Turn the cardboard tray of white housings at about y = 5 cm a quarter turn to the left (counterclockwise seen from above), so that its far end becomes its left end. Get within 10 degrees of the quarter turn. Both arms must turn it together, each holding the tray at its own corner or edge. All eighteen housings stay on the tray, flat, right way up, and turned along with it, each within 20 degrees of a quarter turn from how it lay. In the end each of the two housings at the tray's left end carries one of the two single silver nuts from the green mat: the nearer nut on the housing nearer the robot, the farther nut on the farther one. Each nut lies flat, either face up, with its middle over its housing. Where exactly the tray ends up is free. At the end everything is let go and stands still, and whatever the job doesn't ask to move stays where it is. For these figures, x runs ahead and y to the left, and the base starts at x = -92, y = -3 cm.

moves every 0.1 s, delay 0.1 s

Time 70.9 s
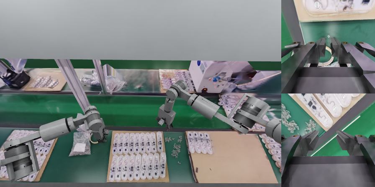C549 R536713357499600500427499569047e599620315 L435725340497600501500501400012e379631294 E500548

L500504500
L500504500
L500504500
L500503500
L500503500
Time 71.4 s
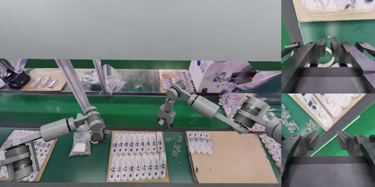C549 R536713357499600500427499569047e599620315 L436726340497600501500501400012e380631293 E500548

L500504500
L500503499
hold
hold
hold
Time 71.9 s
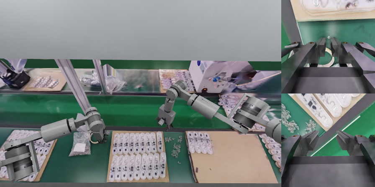C549 R536713357499600500427499569047e599620315 L436728340497600501500501400012e380631293 E500548

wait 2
L501500500
L502500499
L502501499
L501502499
L500503500
L500504500
L500503500
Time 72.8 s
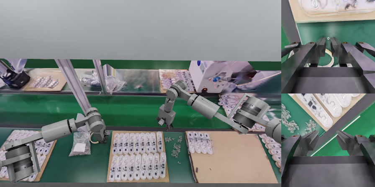C549 R536713357499600500427499569047e599620315 L436728340497600501500501400012e380631293 E500548

hold
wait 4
L500500500
hold
L500500500500500500494
L500500500500500500494
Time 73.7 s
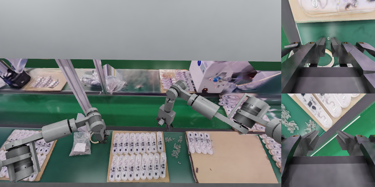C549 R536713357499600500427499569047e599620315 L436728340497600501500501400012e380631293 E500548

hold
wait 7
L500497500
L499494500
L500491500
L500488500
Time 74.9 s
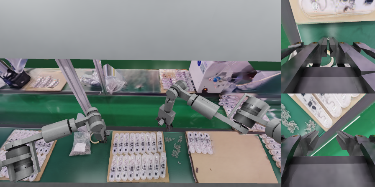C549 R536713357499600500427499569047e599620315 L437727339497600501499501400005e380631293 E500548

L500487500
L500486500
L500490500
L500496500
hold
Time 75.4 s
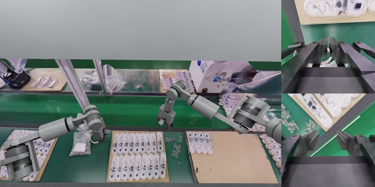C549 R536713357499600500427499569047e599620315 L437722338497600501499501400005e379631294 E500548

hold
hold
L508499502500499500500e507500502
L522497502500497500500e520500505
L525496502e522500506
L514498501e512500503
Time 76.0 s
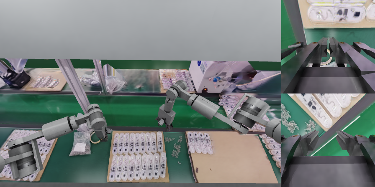C549 R536713357499600500427499569047e599620315 L441720339497600500503501400005e383631295 E500548

L503500501
hold
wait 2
L505501501
L509502501
L511503501
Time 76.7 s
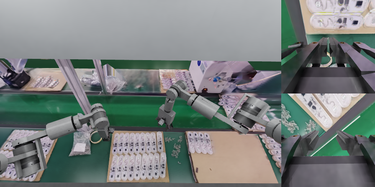C549 R536713357499600500427499569047e599620315 L444720340497600500503500400005e386630296 E500548

L511503501500501500500
L512502501
L512502501500502500500
L511503501
L510503501
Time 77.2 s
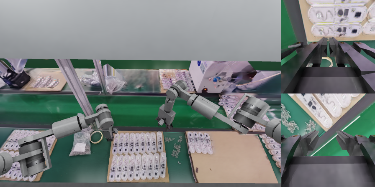C549 R536713357499600500427499569047e599620315 L450722340496600501501501400005e391630297 E500548

L507502501
L505503500
L504505500
L503503500
L501502500
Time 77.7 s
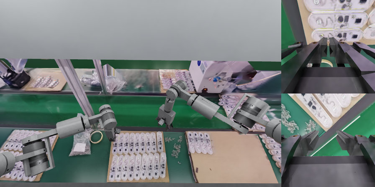C549 R536713357499600500427499569047e599620315 L453723341496600500501500400005e395630297 E500548

L500504500
L500503500
hold
L500500500500501500509e497498504
L500500500500501500509e497498504
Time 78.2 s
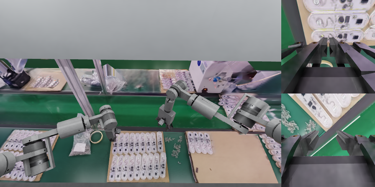C549 R536713357499600500427499569047e599620315 L453724341497600500501501400005e395630297 E500548

L500500501500500500508
hold
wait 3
L500498500
L500494500
L499490500
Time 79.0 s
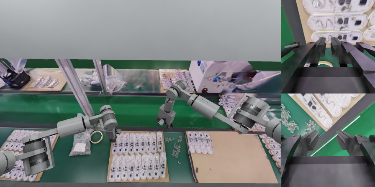C549 R536713357499600500427499569047e599620315 L454724340497600501499501400013e395629298 E500548

L498487500
L498486500
L498491500
L499497500
hold
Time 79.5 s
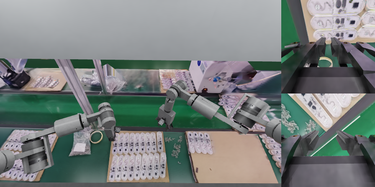C549 R536713357499600500427499569047e599620315 L453718340497600501499501400013e393629299 E500548

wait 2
L499495498e497501500
L494483493e491501499
L488469488e484502497
L482462485e481502497
L481465487e482501497
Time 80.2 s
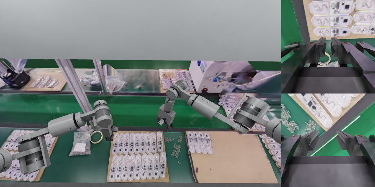C549 R536713357499600500427499569047e599620315 L450708337497600501499501400013e389629299 E500548

L486477491e488501498
L494491496e495501499
L498499499
hold
hold
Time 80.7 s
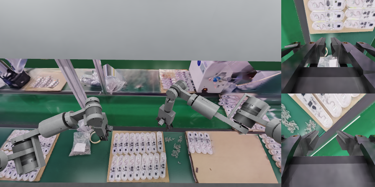C549 R536713357499600500427499569047e599620315 L446701334497600501499501400013e385629298 E500548

hold
hold
hold
hold
hold
